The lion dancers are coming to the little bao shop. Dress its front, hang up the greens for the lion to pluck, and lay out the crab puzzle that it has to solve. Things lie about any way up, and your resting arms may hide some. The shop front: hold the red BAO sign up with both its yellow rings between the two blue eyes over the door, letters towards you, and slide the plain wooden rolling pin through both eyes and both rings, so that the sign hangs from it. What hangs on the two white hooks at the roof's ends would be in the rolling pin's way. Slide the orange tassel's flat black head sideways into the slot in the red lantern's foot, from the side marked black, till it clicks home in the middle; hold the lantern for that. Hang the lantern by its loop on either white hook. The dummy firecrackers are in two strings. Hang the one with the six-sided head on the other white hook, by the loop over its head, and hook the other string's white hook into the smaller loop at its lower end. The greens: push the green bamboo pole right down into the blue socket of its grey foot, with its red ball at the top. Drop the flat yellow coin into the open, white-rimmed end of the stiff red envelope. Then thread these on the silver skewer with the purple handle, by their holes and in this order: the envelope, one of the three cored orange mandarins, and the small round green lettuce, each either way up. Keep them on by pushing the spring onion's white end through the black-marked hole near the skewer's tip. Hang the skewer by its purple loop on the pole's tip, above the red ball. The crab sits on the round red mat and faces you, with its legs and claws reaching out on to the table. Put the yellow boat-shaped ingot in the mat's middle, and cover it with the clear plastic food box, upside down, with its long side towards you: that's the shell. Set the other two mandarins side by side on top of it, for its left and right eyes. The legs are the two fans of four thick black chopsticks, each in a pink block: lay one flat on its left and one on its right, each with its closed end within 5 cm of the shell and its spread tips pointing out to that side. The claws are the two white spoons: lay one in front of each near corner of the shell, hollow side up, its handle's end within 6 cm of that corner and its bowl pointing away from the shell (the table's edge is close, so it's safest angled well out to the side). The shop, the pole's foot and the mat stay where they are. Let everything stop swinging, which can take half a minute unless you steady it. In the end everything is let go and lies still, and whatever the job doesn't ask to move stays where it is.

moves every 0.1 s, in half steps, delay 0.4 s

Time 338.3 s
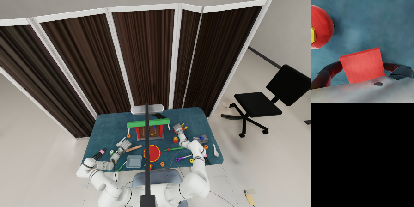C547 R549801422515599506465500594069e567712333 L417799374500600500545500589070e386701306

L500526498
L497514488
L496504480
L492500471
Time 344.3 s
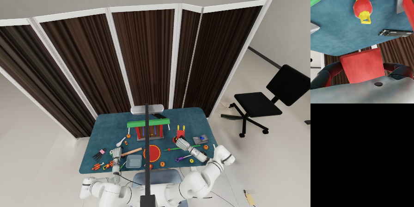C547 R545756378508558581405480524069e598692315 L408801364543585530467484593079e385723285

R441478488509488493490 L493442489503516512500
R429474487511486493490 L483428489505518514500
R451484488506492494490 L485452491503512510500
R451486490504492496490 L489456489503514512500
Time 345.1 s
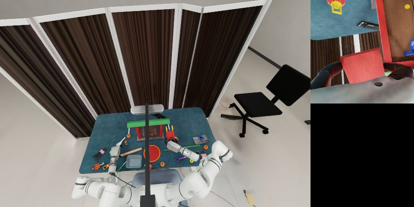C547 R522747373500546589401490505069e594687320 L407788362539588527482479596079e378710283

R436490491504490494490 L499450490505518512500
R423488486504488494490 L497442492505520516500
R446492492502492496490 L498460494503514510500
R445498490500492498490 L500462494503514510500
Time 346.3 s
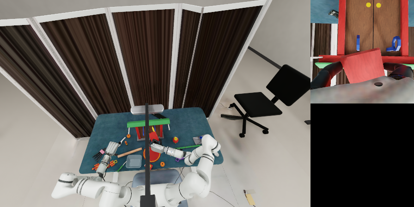C547 R488742369489539592401502487069e581687332 L407761357526593524519471594079e373682281

R440526492496492496490 L517470491505518512500
R429528487496490496490 L523464492507522513500
R451520490498492498490 L515474493505514508500
R455526491494492500490 L519478493505514510500
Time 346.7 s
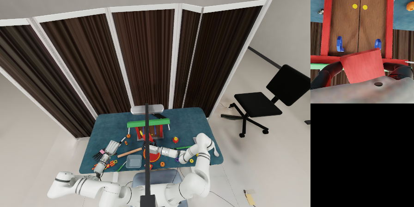C547 R476744367484540590402505481069e573688336 L409754356522595524532470590079e374674281

R448536492492494499490 L525478492507516513500
R437542489492492499490 L531474492507520513500
R456530493494494500490 L520480496505514508500
R458532497494498500490 L522484498505514510500
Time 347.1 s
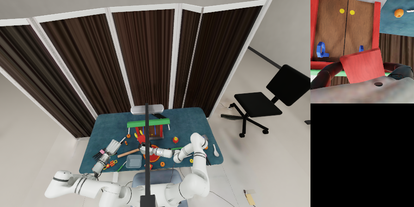C547 R465749365480542588403506475069e565692339 L413748354517595526544469584079e376669281

R452544498488500501490 L528486498507516513500
R444552496486498501490 L534484499507520513500
R460536497494498500490 L524488500505514508500
R482514499 L534488507509518513500
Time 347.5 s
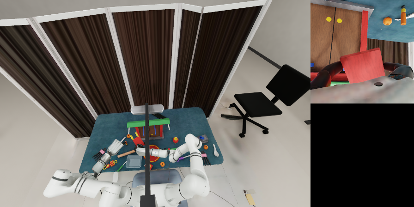C547 R455756364477547585404505472069e557697340 L418744353513595528556469577079e377665281

R496504498 L549488514513526519500
L560492529516530521500
L551500536517528519500
L532504526511518511500
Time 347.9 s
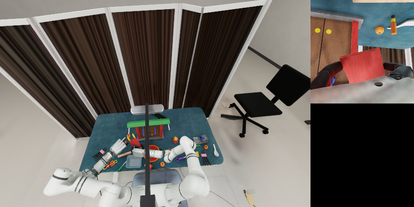C547 R447764364477553582404503471069e549703340 L424742353508594532568471568080e378663283

L522508524507510509500
L518512527506508506500
L516512527506506506500
L512510521506506504500
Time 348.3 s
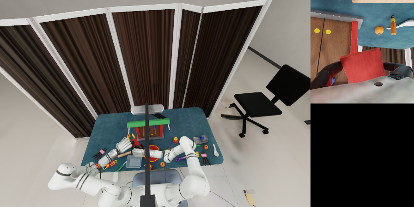C547 R447764364477553582404503471069e549703339 L433741358503592540581474553080e379664288

L511508517504504502500
L509506515504504504500
L509506513
L505506512504502502500
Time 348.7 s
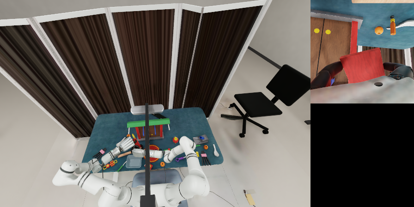C547 R447764364477553582404503471069e549703339 L436743363501590544585476547080e379668292

L505504512
L505504510504502502500
L505502508
L502502504
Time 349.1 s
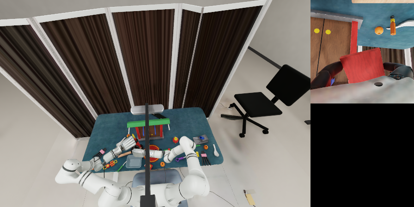C547 R447764364477553582404503471069e549703339 L438745365501589545587477544080e380670294

hold
hold
hold
hold
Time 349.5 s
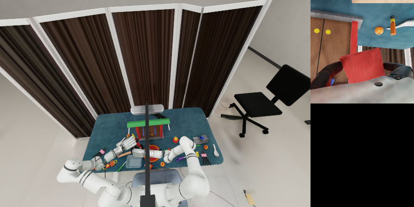C547 R447764364477553582404503471069e549703339 L439746367500588547587477543080e380672295

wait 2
L499510508498500500500
L499518514496500500500
L501518512
L501516508496500498500
L500510504
L500510502
L502510502
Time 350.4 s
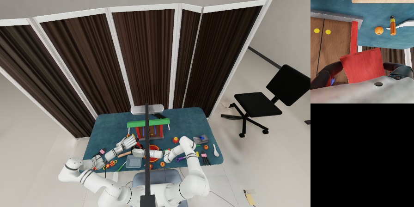C547 R447764364477553582404503471069e549703339 L439747369500589546587477543080e380673297

L502512502
L500512504
L500512502
L500508500
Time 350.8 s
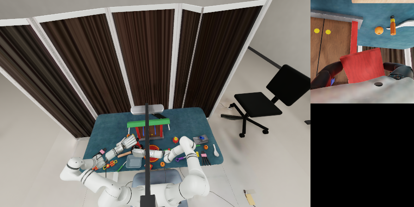C547 R447764364477553582404503471069e549703339 L439749370501589545587477544080e380675298

hold
hold
hold
hold
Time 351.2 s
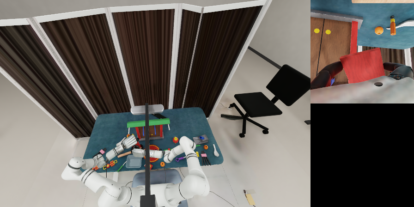C547 R447764364477553582404503471069e549703339 L439752371501589545587477544080e380677299

hold
L502500500500500500460
L500500500500500500460
L500500500500500500460
L500500500500500500460
L500500500500500500460
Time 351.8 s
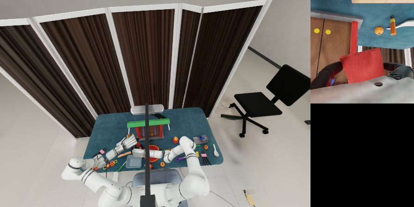C547 R447764364477553582404503471069e549703339 L439752371501589545587477544073e380677299

L500500500500500500460
hold
hold
hold
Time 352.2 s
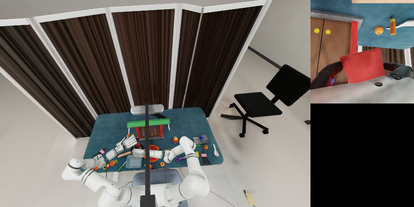C547 R447764364477552582404503471069e549703339 L439752371501589545587477544065e380677299

hold
R500500500498500500521
R500500500498500500521
R500498502500500500517
R498498500502500500506
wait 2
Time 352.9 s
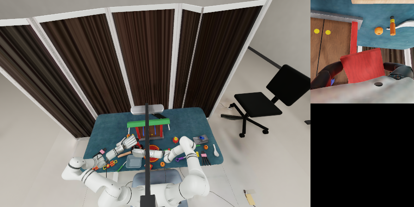C547 R447764364477553581404503471073e549703339 L439752371501589545587477544065e380677299

hold
hold
hold
R518486479496502504500
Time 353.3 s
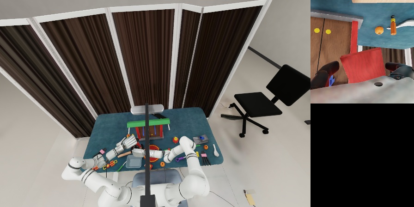C547 R447764364477553582404503471079e549703339 L439752371501589545587477544065e380677299

R537474461494504506500
R541472457494506506500
R554488478489512511500
R569502495483516515500
R570508507485518513500
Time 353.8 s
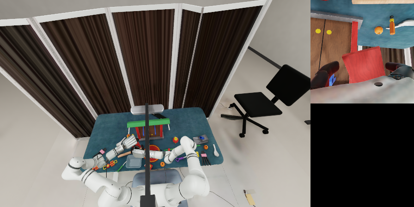C547 R448762361476553581404501471079e551703339 L439752371501589545587477544065e380677299

R570504507487518513500
R574504504485518517500
R568506505487516515500
R568506505487516513500 L513512493506510504490
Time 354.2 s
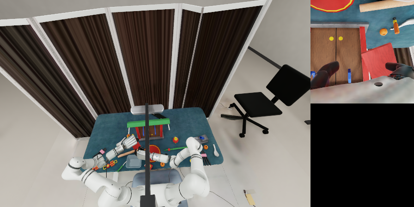C547 R461759357479559578402490481079e563706336 L439752371501589545587477544065e380677299

R574506506485518515500 L523526486513520509490
R570506505487516513500 L528530480513522509490
R570506505487516513500 L526528480511520509490
R574504504487518515500 L527526484513522511490
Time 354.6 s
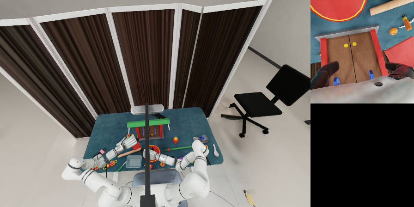C547 R472760358480564575403479492079e572709332 L439752371501589546588477543065e380678299

R570506505487516513500 L525524484513520511490
R568506503487516513500 L525522484515520511490
R574504506487518513500 L525524484515520513490
R570506505487516513500 L523522484513518511490
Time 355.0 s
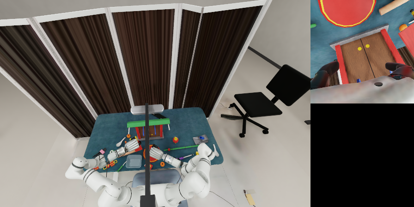C547 R486761358481569570405468506079e580711327 L444757368502584554594480528065e381683302

R570506505487516513500 L521520484513518511490
R576506504487518513500 L521520482515520513490
R570506505487518511500 L523518484513518513490
R570506505487516511500 L523516482515516513490
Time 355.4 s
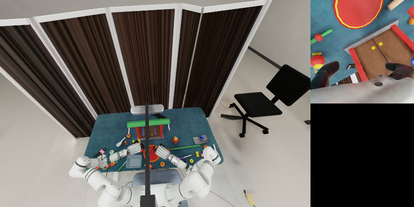C547 R499761359481574564411459520079e588711320 L449761366503578563598486513065e382688304

R574506504487516515500 L521516482517518513490
R572506503489516511500 L520516479513518513490
R570506503487518511500 L519514481515516513490
R574504504485518515500 L522514480517518515490
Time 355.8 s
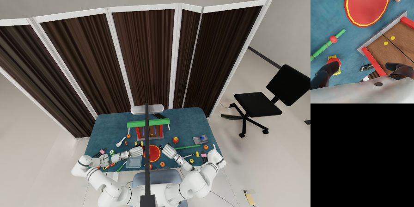C547 R512762359480578559419453534080e594710314 L454764363505571571600494499065e384690306

R570506503487516513500 L522514478513516513490
R572506503487516511500 L522512480513516513490
R576506504485518513500 L522512478515518513490
R572506505487516509500 L520510479515516513490
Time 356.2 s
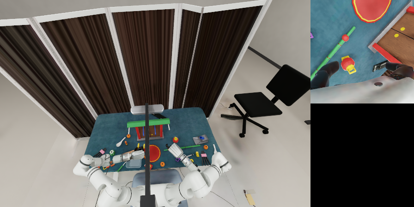C547 R527763360476582552431448550080e599708308 L458767359508561579599506486065e385691308

R540504503494510504500 L522512478517518515490
R516502501 L528512474521524518490
R504502498 L530510474523526520490
L528510474522524522490
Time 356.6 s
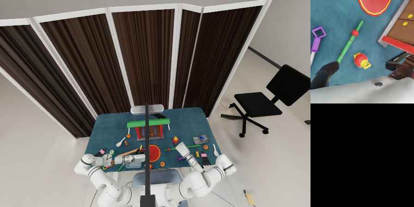C547 R539763360473584547441447561080e602705305 L462768356511553584596516477065e386691309

L526510478524524522490
L524508480524524522490
L523506484522524522490
L523506486522524522490
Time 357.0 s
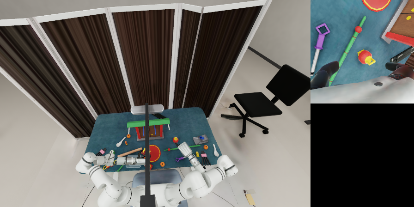C547 R542764361474585546443448563080e603704303 L467770351519542589589532466065e388690311

L523506490525526520490
L521506490525526520490
L521508494524526522490
L520508496522526522490
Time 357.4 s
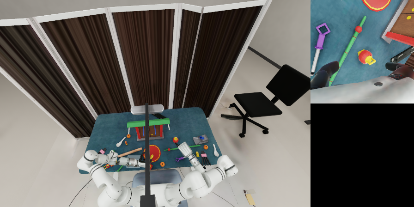C547 R542764361474585546443448564080e603704303 L473772347531529591574553458065e391687315

L518508499522526522490
L518508499522528522490
L518508503520528522490
L518508505520528522490
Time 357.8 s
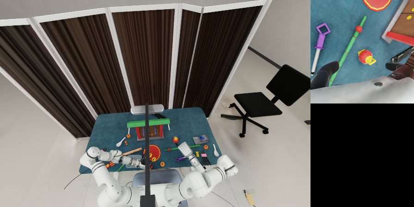C547 R542764361474585546443448564080e603704303 L478773346544519588558569456065e396684319

L515508511522528522490
L515510511520530524490
L513508513518528521490
L513506511515524517490
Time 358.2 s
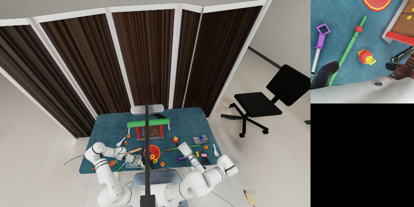C547 R543764361474585546443448564080e603704303 L482774346558514580538582458065e405678324

L509506509511518515490
L507504509509518513490
L505504510509516513490
L505504510509516513490e554480506
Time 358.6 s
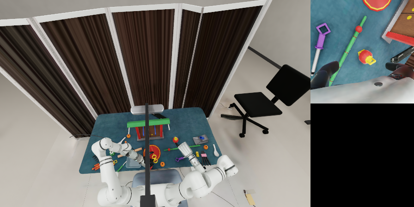C547 R543764361474585546443448564080e603704303 L485775348569513571521591463065e415673328

L505504508507516511490e554482504
L501502508504506506490
hold
hold
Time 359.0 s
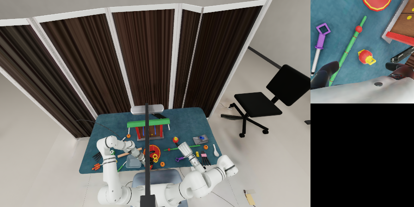C547 R542764361474585546443448564080e603704303 L487776350576515563508594468065e423670329

hold
hold
hold
hold
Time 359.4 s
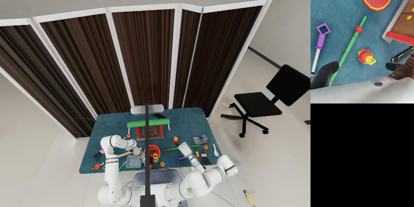C547 R542764361474585546443448564080e603704303 L487776351579516559503595470065e429668330

hold
R494502504511490491500
R485504507523482482500
R481506509526478478500
R481508507526478480500
R481508507526478478500
R479508506524478476500
R479506506524478476500
R479508506524478476500
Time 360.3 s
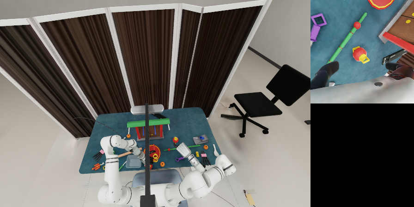C547 R540765362478580555430447548080e601706305 L487776351579516560503595470065e429668330

R480510504524478476500
R480510504524478476500
R478510504522478476500
R476510504522480476500
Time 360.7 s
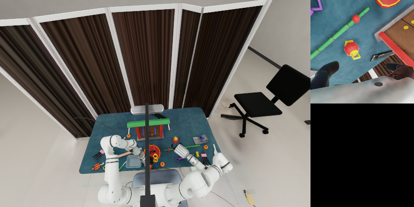C547 R536766363482573566416454528080e599708309 L487776351579516560503595470065e429668330

R476512504524480476500
R476514504524480476500
R476514504524478474500
R476514504522478474500
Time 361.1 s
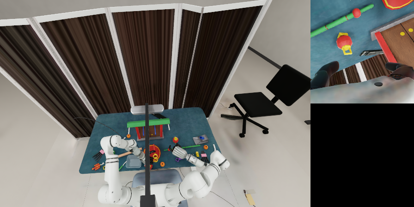C547 R532768364483564575406466507080e596708313 L487776351579516560503595470065e429668330

R476514504524480476500
R476514504524480476500
R474514502522478476500
R474514502522478476500
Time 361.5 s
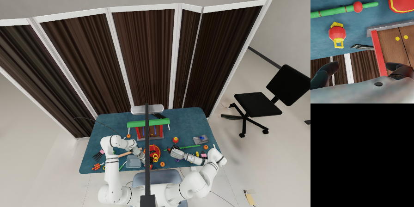C547 R527770364482554582402484489080e593707317 L487776351579516560503595470065e429668330

R476514504524478476500
R476514502524478476500
R476512502524478476500
R476512502522478476500
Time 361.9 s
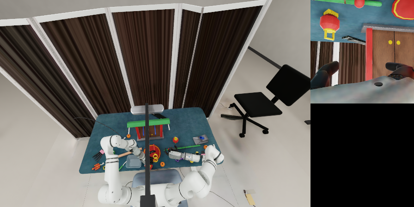C547 R522773365477541588404507471080e589705322 L487776351579516560503595470065e429668330

R474512502522478476500
R474510500524476478500
R474510500524476478500
R476510500522476478500
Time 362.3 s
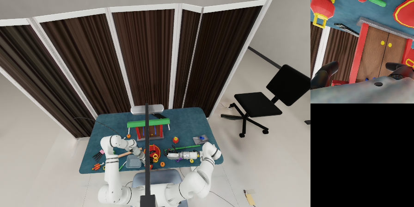C547 R517776365470532590412526461080e585702326 L487776351579516560503595470065e429668330

R476508500522474478500
R476506500524474478500
R478504500524474480500
R478504498522474480500
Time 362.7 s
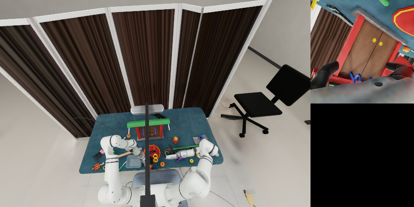C547 R512778365459522588425546453080e581697331 L487776351579516560503595470065e429668330

R478504498522472480500
R476502498521472482500
R478500498521472482500
R478500498521472482500
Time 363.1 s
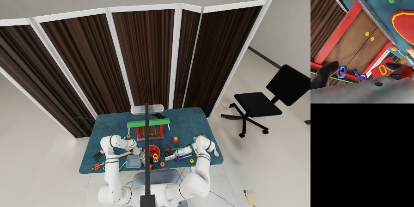C547 R507780364446516583442564450080e575692335 L487776351579516560503595470065e429668330

R478498498521470484500
R478498496521470484500
R480498499521468484500
R480496497521468484500
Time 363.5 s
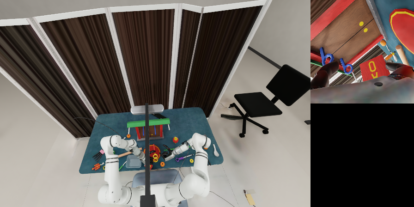C547 R503780363432512572462578451080e568687338 L487776351579516560503595470065e429668330

R482496497519470487500
R484494497515474489500
R486496499513480491500
R486496497511480493500
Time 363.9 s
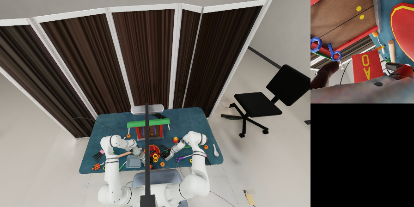C547 R499780362419511558481588457080e560681340 L487776351579516560503595470065e429668330

R486498495511478493500
R486496495511478493500
R488496497506486494500
R494498498502494498500
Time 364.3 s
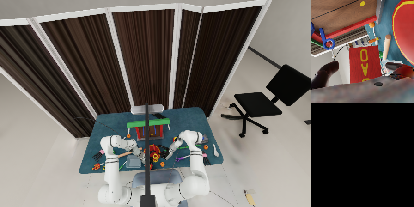C547 R496779362411512544495593464080e554678340 L487776351579516560503595470065e429668330

hold
hold
hold
hold
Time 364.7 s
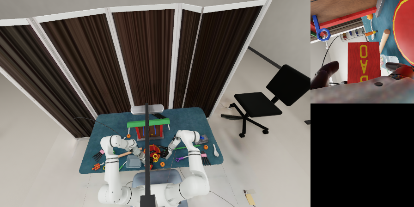C547 R494779361407514534503595469080e550676341 L487776351579516560503595470065e429668330

R490502503502502498500
R482502505504504496500
R478502504504504496500
R482502503
R486502503
R486502503
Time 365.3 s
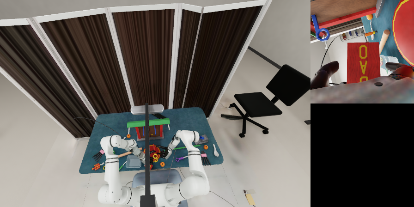C547 R493779361407514535503595470080e549676341 L487776351579516560503595470065e429668330

R486500505502502500500
R484500505
R490500503
R494500502
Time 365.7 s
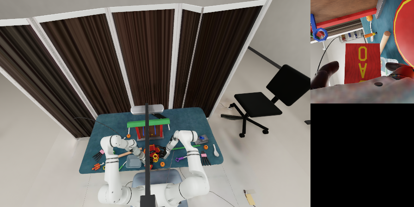C547 R489780362408515537504596472080e546675340 L487776351579516560503595470065e429668330

hold
hold
hold
hold
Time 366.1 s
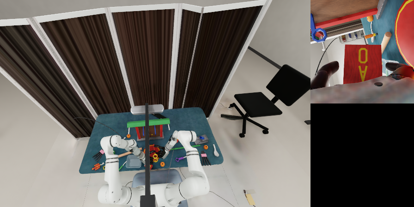C547 R488780363408515537504596472080e545676340 L487776351579516560503595470065e429668330

hold
R500498500500500500460
R500500500500500500460
R500498500500500500460
R500498500500500500460
R500500500500500500460
R500500500500500500460
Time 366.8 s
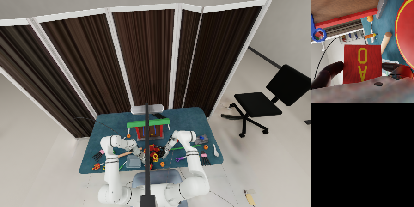C547 R487780363408515537504596472066e544676340 L487776351579516559503595470065e429668330

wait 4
L500500500500500500525
L500500500500500500525
L500500500500500500520
L500500500500500500505
